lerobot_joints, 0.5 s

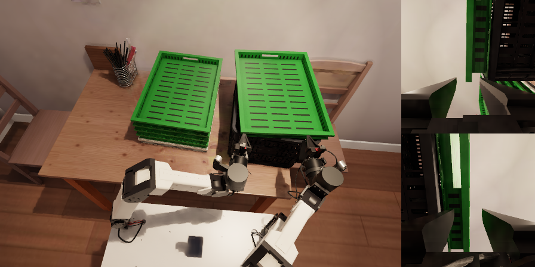R joints -40 39 25 14 -43 91, 280 -373 301, 100 6 -2, 2 -1 100, 37. L joints -78 114 80 38 -69 -87, 268 -147 298, 99 -16 0, 0 -2 -100, 35. Camera -177 -16 1004, 54 3 -84, 8 -100 2
{"right_j1.pos": -39.8, "right_j2.pos": 38.6, "right_j3.pos": 25.1, "right_j4.pos": 14.0, "right_j5.pos": -43.0, "right_j6.pos": 90.7, "right_grip.pos": 42, "left_j1.pos": -78.2, "left_j2.pos": 113.7, "left_j3.pos": 80.1, "left_j4.pos": 37.9, "left_j5.pos": -68.6, "left_j6.pos": -86.9, "left_grip.pos": 40}

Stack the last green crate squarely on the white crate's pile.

{"right_j1.pos": -43.0, "right_j2.pos": 41.5, "right_j3.pos": 24.2, "right_j4.pos": 19.8, "right_j5.pos": -45.9, "right_j6.pos": 91.1, "right_grip.pos": 42, "left_j1.pos": -78.9, "left_j2.pos": 116.8, "left_j3.pos": 84.8, "left_j4.pos": 36.6, "left_j5.pos": -70.9, "left_j6.pos": -86.1, "left_grip.pos": 42}
